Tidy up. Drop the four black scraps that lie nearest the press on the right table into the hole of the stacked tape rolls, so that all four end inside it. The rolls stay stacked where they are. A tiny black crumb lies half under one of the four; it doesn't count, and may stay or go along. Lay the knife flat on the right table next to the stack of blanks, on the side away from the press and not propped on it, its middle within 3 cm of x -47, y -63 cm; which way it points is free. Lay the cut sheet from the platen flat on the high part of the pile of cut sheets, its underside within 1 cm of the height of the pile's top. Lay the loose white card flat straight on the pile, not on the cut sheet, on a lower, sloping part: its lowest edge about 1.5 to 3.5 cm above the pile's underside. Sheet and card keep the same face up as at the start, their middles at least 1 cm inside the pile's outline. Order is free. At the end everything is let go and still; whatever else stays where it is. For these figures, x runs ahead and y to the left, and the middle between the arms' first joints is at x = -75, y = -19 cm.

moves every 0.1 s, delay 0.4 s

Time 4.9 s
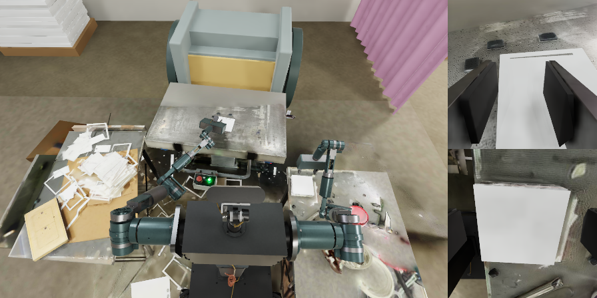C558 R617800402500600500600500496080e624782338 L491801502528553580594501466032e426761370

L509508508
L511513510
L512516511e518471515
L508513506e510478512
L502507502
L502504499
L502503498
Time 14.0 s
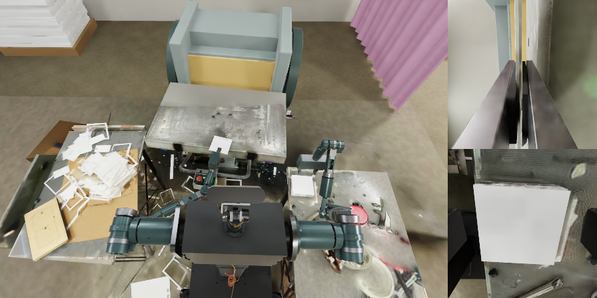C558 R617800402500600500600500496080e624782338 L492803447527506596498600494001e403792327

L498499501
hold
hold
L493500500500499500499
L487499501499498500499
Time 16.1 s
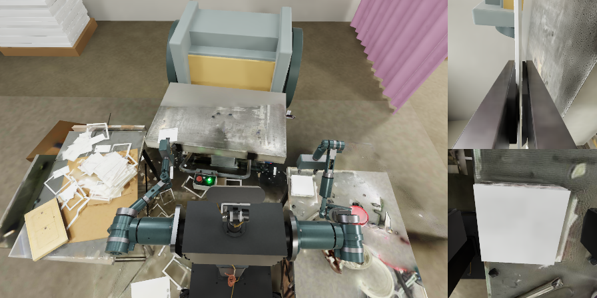C558 R617800402500600500600500496080e624782338 L408794460488518598508598483001e368783318

L439499484496486499499
L442500479495486498499
L447501472495485498499
L451501467495484499499
L457503462495484498499
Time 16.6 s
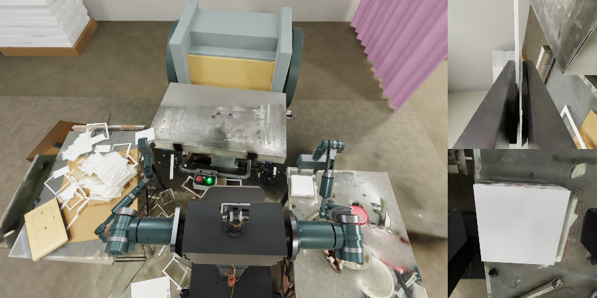C558 R617800402500600500600500496080e624782338 L373792458468525591514597479001e358776315

L461504458495484498499
L464505456495483498499
L465505455495483498499
L468507457495485498499e500500487
L469509459495485498499e500500488
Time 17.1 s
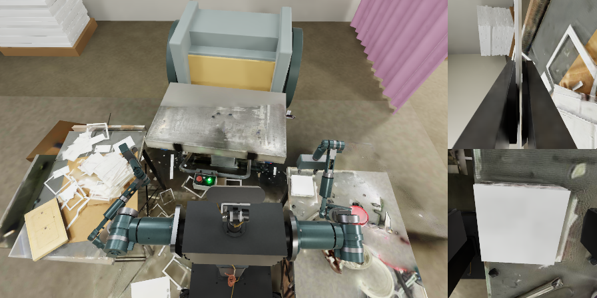C558 R617800402500600500600500496080e624782338 L346793441444534575524594476001e354774308

L480518474497490499499
L490525488499496500499
L497526494
L499522498
L500514499
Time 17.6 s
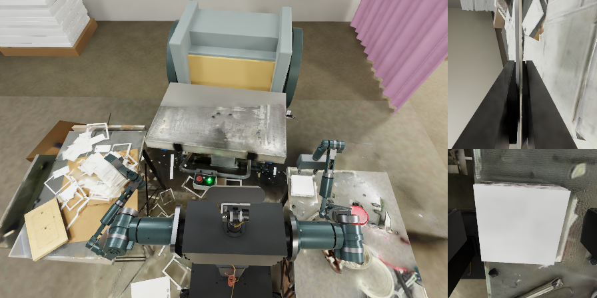C558 R617800402500600500600500496080e624782338 L328797420426541553534591476001e354774301

L500508499
L500503500
hold
hold
hold
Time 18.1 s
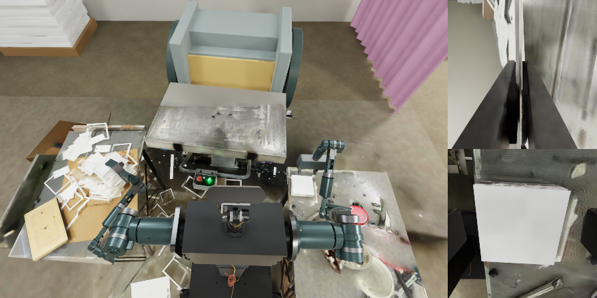C558 R617800402500600500600500496080e624782338 L326807418425542551534591476001e356776299

L500501500500500500540
L500500500500500500540
L500500500500499500528
hold
hold
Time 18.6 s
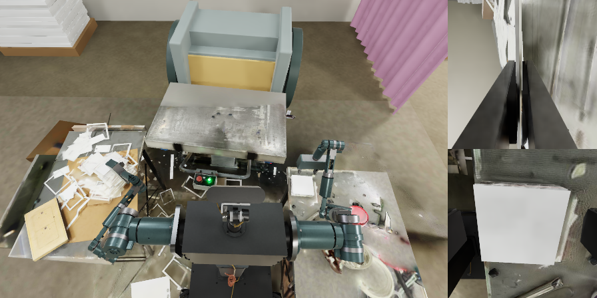C558 R617800402500600500600500496080e624782338 L326807418425542551534591476009e356776299

hold
hold
hold
L500500500498500497500
L500501500496500494500
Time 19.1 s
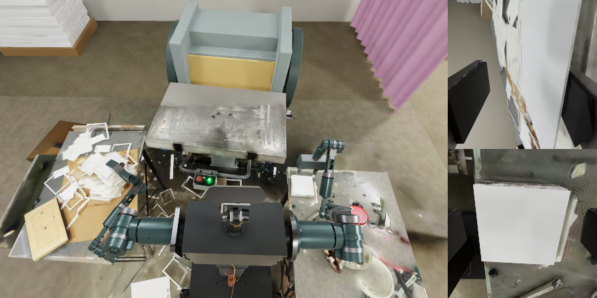C558 R617800402500600500600500496080e624782338 L326808418425542550535591476044e356776299

L499500501495500491500
L499500501493500488500
L502498500494501491500
L504496499497501494500
L507497496498500496500
L509497494
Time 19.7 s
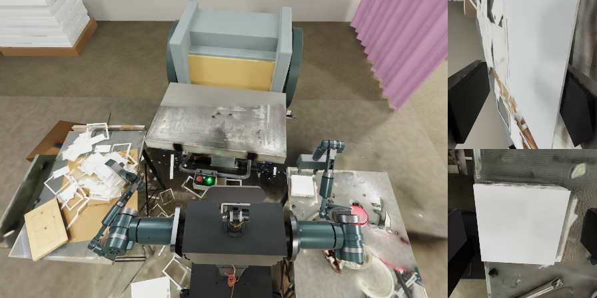C558 R617800402500600500600500496080e624782338 L327810417430554546545584469044e355775301

L509498495
L508499495
L505499497e506505497
L502500499e506505499
hold
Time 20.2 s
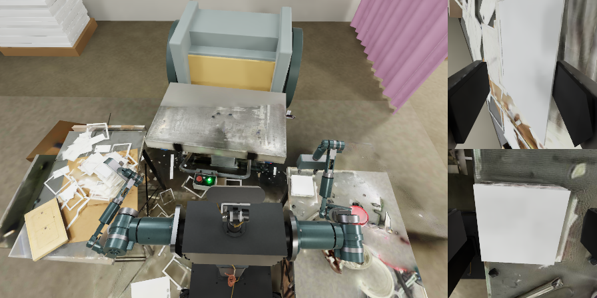C558 R617800402500600500600500496080e624782338 L329808416435562543551579465044e354774302

hold
hold
hold
L501494500500500501535
L501488499500500501535
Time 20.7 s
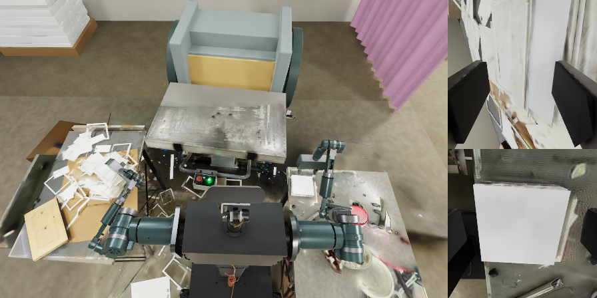C558 R617800402500600500600500496080e624782338 L331808415435562543551578465044e356776302

L500477503503498498514
L498468507506495495500
L489476517513489490500
L482489524518483486500
L480496525519481485500e526515527
L480497527520482485500e526513528
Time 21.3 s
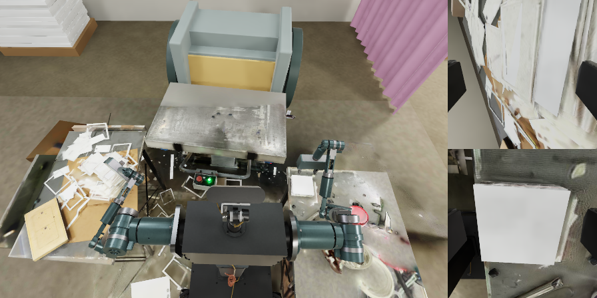C558 R617800402500600500600500496080e624782338 L331802415435563543554578468079e357776304

L480499527520482484500
L478499527520481484500
L477501529519482484500
L477503530518483485500
L475506532517484486500
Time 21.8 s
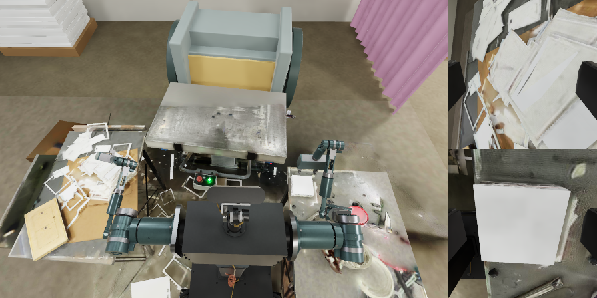C558 R617800402500600500600500496080e624782338 L322796427438565545576564511079e366781316

L473509535516485487500
L470513537514486489500
L469517539512488490500
L469519540510490491500
L468519540509491492500
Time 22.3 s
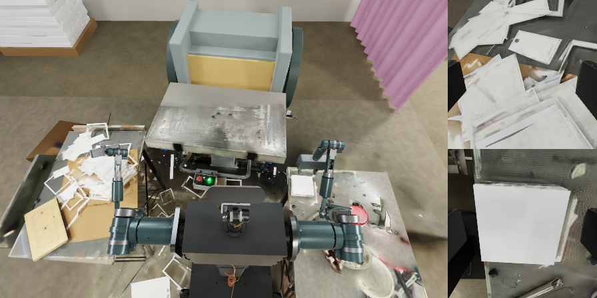C558 R617800402500600500600500496080e624782338 L310798444443567548579531553079e374779332

L475523530507493494500
L482526521505495496500
L492522510503497498500
L498516502
L500508500
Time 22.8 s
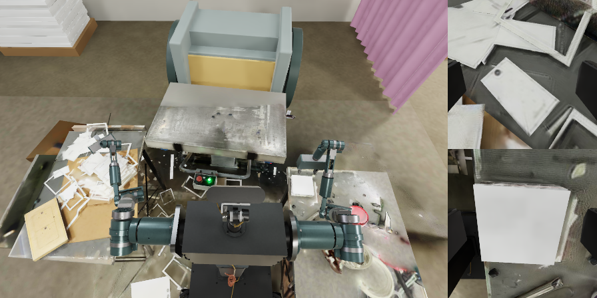C558 R617800402500600500600500496080e624782338 L295809465445567550570504571079e374768351

L500503499
hold
hold
L499504500498502499500
L498508499497505499500
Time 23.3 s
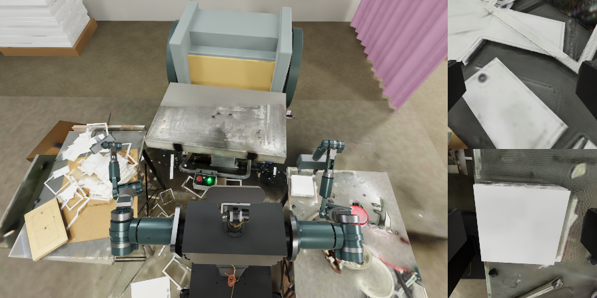C558 R617800402500600500600500496080e624782338 L291818468445567550567500574079e373762357

L497512498498505499500
L497516497498504499500
L498513498
L499507499
L500504500
L500503500
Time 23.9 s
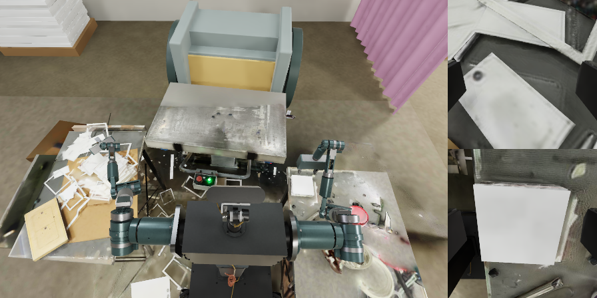C558 R617800402500600500600500496080e624782338 L291822468449569551571501570079e371761357

L500502500
L500502500
L500503500
L500503500
L500503500
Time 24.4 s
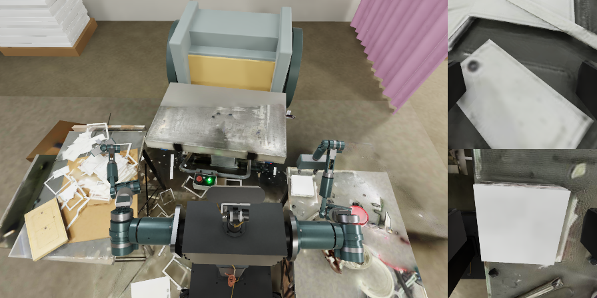C558 R617800402500600500600500496080e624782338 L291826468450570551573501569079e371760357

L500502500
hold
hold
hold
hold
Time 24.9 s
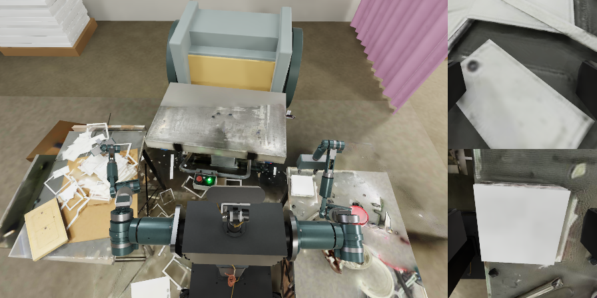C558 R617800402500600500600500496080e624782338 L290826468450569552573502569079e370759358

L500502500
L500503500500501500500
L501503500499506500500
L502502499499510500500
L501500499500512500500
L501500499500514500500
L501501498500514500500
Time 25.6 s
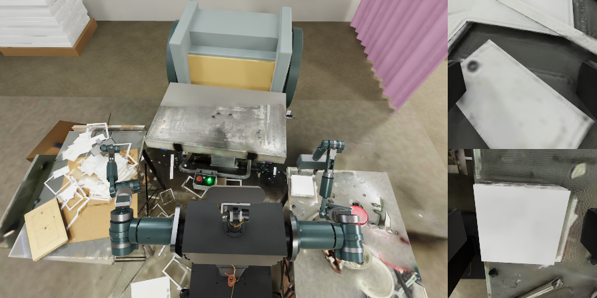C558 R617800402500600500600500496080e624782338 L290826469451569553574502567079e370759358

L500500498500514500500
L501500499500514500500
L500500499500514501500
L500500498500514501500
L500500498499514500500
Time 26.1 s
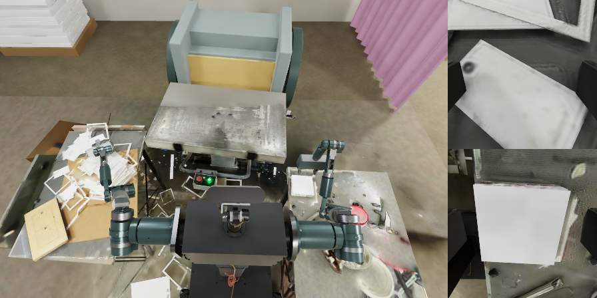C558 R617800402500600500600500496080e624782338 L291826469465569564588501547079e364759353

L500496498499509500500
L499492499500504501500
L499492499501499501500
L497491500501494501500
L496493499502484501500
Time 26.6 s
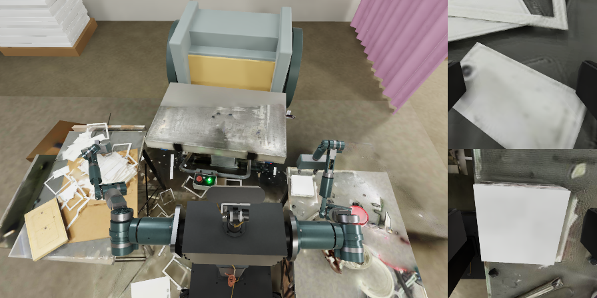C558 R617800402500600500600500496080e624782338 L292826469482569570597501524079e357753352

L494494499503476501500
L495495499503471502500
L493494498504466502500
L496492501505469502500
L497493502504473501500
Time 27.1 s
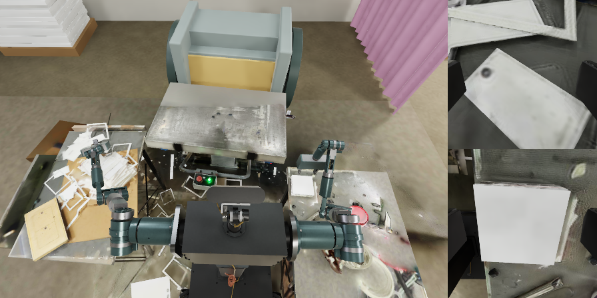C558 R617800402500600500600500496080e624782338 L290822467470568567592502539079e360758349

L499496502502482500500
L500496503501490501500
L499498501501496501500
hold
hold
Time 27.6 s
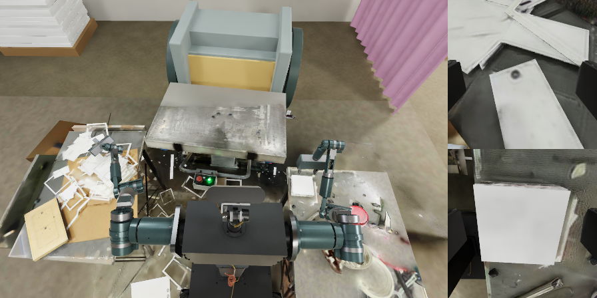C558 R617800402500600500600500496080e624782338 L287819467437562546559500581079e374762358

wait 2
L502504501499501498500
L503509501497503496500
L502513501498502497500
L500514501499501498500
L500510500
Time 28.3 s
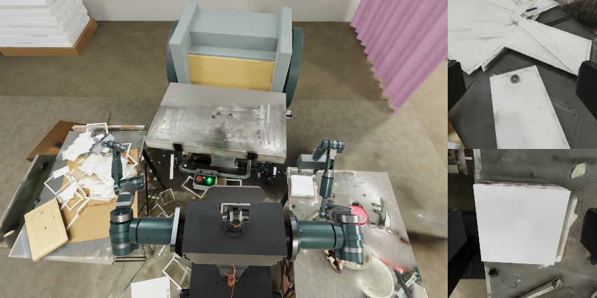C558 R617800402500600500600500496080e624782338 L287819467434562543554500584079e375758362

L500504500
L500503500
L500503500
L500502500
L500502500
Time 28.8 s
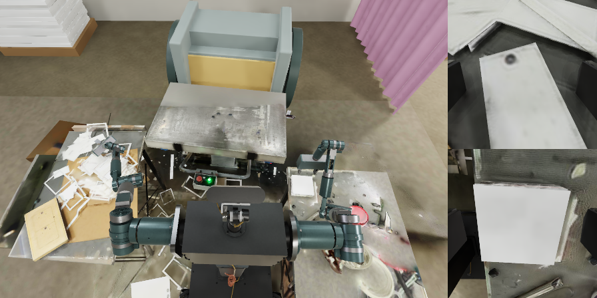C558 R617800402500600500600500496080e624782338 L288825467438566542557500582079e374755364

L500503500
L500503500
L500503500
L500502500
hold
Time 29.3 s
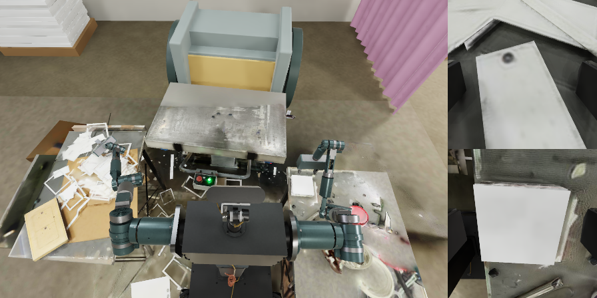C558 R617800402500600500600500496080e624782338 L288826467438566543557500582079e374754365

hold
hold
hold
L500501499500500500469
L500501499500500500469
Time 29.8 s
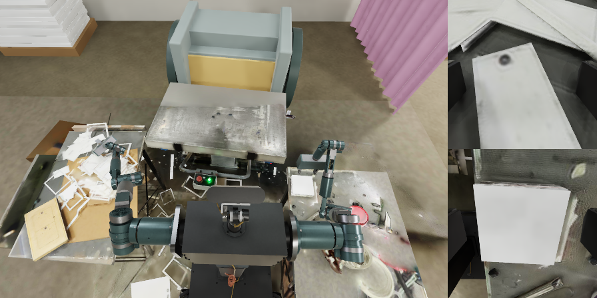C558 R617800402500600500600500496080e624782338 L287826468438565543557500582079e373752365

L500501500500500500489
L500500500500500500494
L500500500500500500494
L500500500500500500494
L500500500500500500504
hold
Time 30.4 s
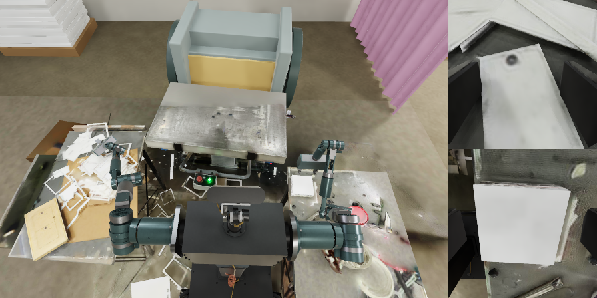C558 R617800402500600500600500496080e624782338 L287826468438565543557500582055e373753365

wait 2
L500498500501498502500
L501496500503496504500
L502495500503495506500
L503494501503494507500
L503493501502496504500
L502492501501499502500
L500486502
L500482501
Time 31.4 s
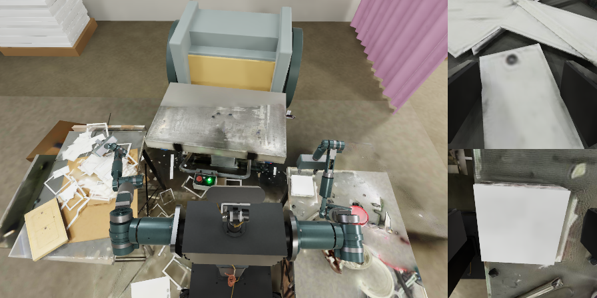C558 R617800402500600500600500496080e624782338 L287824467431559541551500586055e374755364

L500470501
L500460500
L498469483499500496500
L496482465497501492500
L494495454496501491500
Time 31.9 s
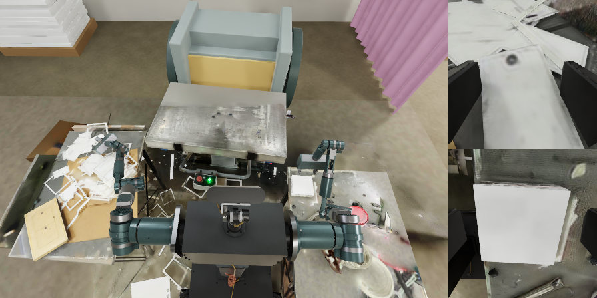C558 R617800402500600500600500496080e624782338 L287816468428556540549501587055e375759362

L494500452496502492500
L495505452495502492500
L494505454495501492500
L495512469497501495500
L497518484
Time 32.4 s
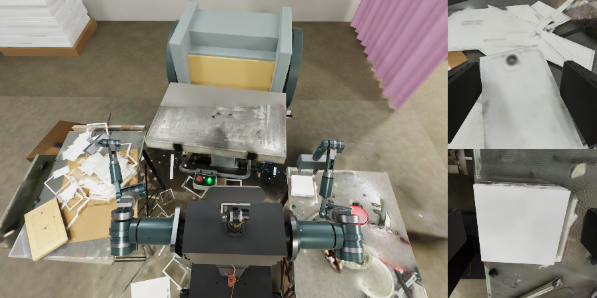C558 R617800402500600500600500496080e624782338 L287806454436566538551500586055e376768353

L500520493
L500519498
L500513499
L500508499
L500504500
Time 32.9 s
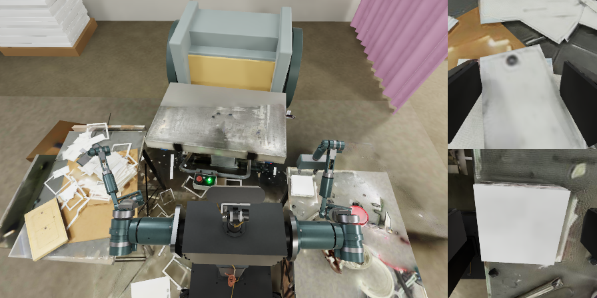C558 R617800402500600500600500496080e624782338 L283811437442573535553500585055e374774343

hold
hold
hold
L500500500500500499519
L500500500500500499519
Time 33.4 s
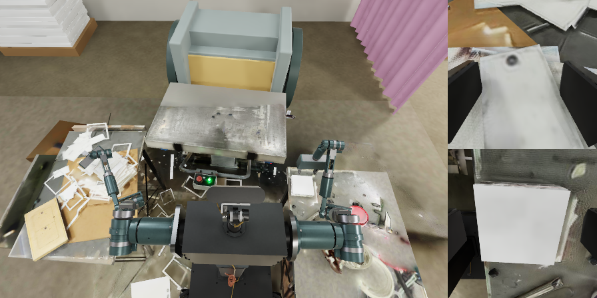C558 R617800402500600500600500496080e624782338 L283816437442574535553500585055e375775342

L500499500500500500507
hold
hold
hold
L500495500
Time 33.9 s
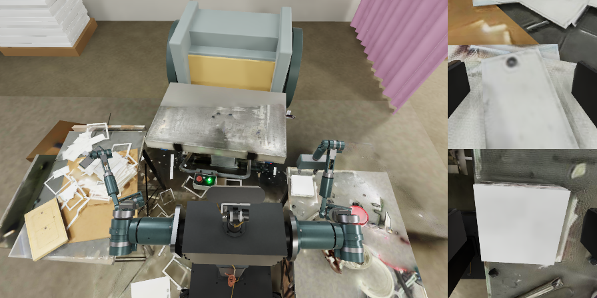C558 R617800402500600500600500496080e624782338 L284817437443574535553500585073e375775342

L500489500
L500476500
L501465500
L507454497
L512447494
L512452494
L510460495
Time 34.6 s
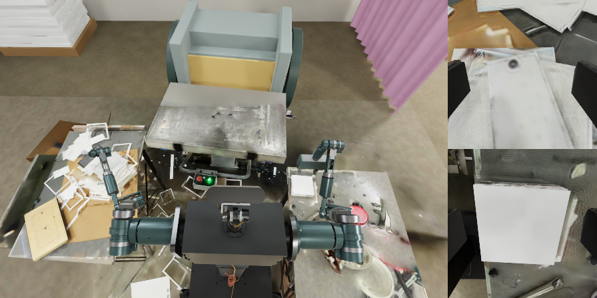C558 R617800402500600500600500496080e624782338 L284811436443575535553500585073e374774342

L507474497
L504483499
L502493499
L500498500
hold
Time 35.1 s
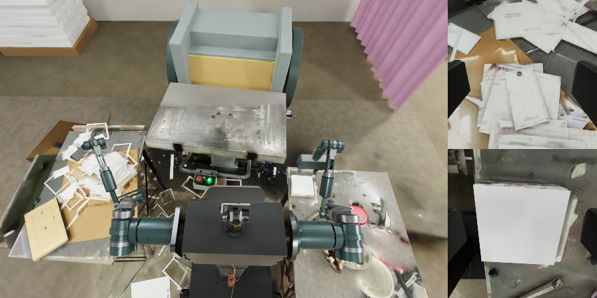C558 R617800402500600500600500496080e624782338 L289788433443574535552500585073e374773345

hold
R500500501e501500500
R500497506502497499500e506497502
R499494513504494497500e511494505
R499491519506491496500e517490508
R498489522507489495500e523486510
R499488524507488493500e528482512
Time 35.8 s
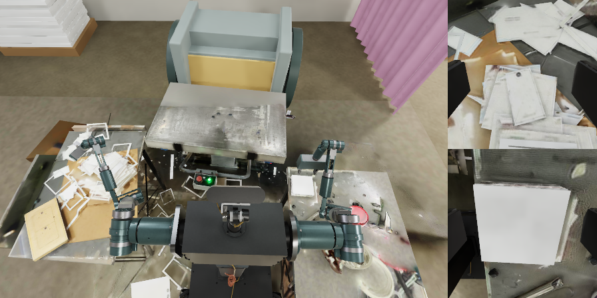C558 R617799402500600501600500497080e625782339 L290785433443574535552500585073e374772345

R499488525507486493500e532478513
R500489524506485493500e536473512
R503492520505485492500e540469511
R507495516504486492500e543465508
R513500511502487492500e544461504
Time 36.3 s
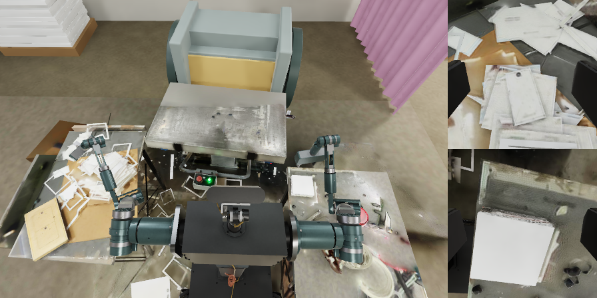C558 R616795412506599511599492513080e634777342 L290785433443574535552500585073e374772345

R520504505500489493500e545457500
R528508498498492494500e545454495
R537512492497496494500e544452489
R546514485495499496500e542450484
R553515478494502497500e540450477
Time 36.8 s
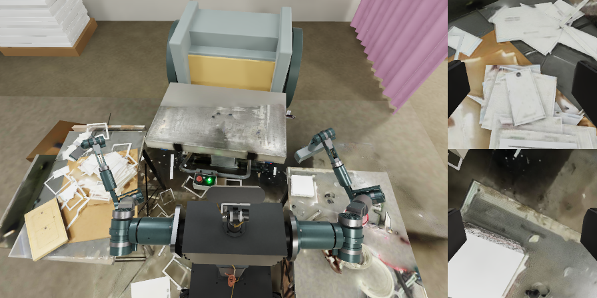C558 R618793422514596522589477540080e657757345 L290785433443574535552500585073e374772345

R559515473494506499500e537451472
R561514467494510501500e533453467
R563512462494513502500e528456462
R561511458495515503500e524460459
R558510456496517504500e519464457
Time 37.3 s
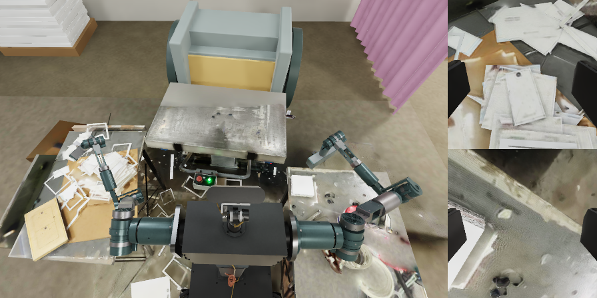C558 R638800414518597515586477546080e678733337 L290785433443574535552500585073e374772345

R553510454497519505500e515469456
R547509455498520505500e511475456
R541508457499519505500e508479458
R535508460500518505500e505483460
R528507464501516505500e503487464
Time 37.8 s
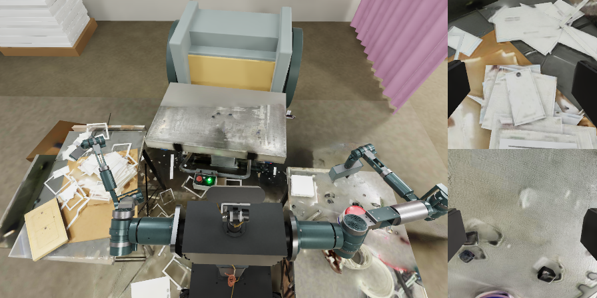C558 R667807392513599502596487523080e690712316 L290785433443574535552500585073e374772345

R522506469501514504500e501490469
R517506474500512504500e500493476
R512505481500509503500e500496483
R507503489500505501500e500498489
R502500497e500500495
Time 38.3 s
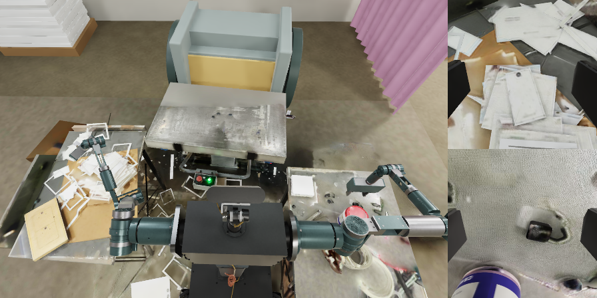C558 R684811372503600500600497491080e693703296 L290785433443574535552500585073e374772345

hold
hold
hold
hold
R500507499501502500469
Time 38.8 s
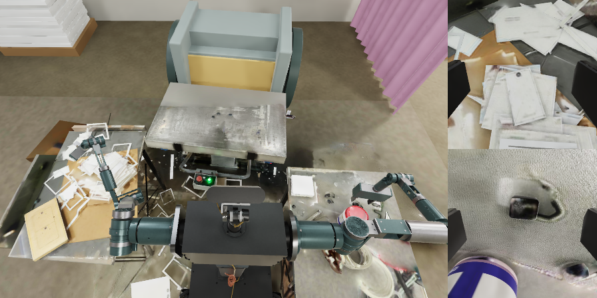C558 R688813364500600500598500480080e693701289 L290785433443574535552500585073e374772345

R500513498501504500469
R500524496500506500489
R500532496500507500500
R499527496499504500500
R499518497
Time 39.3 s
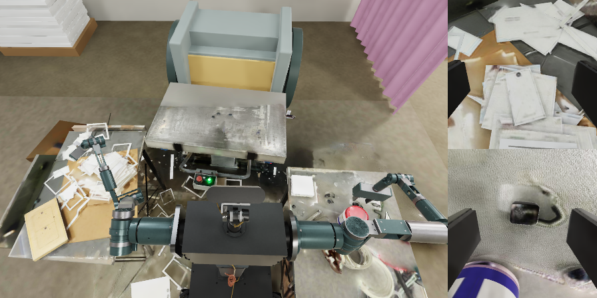C558 R688814365500600502598500478054e693701289 L290785433443574535552500585073e374772345

R500509499
R500503499
R500500500
hold
hold
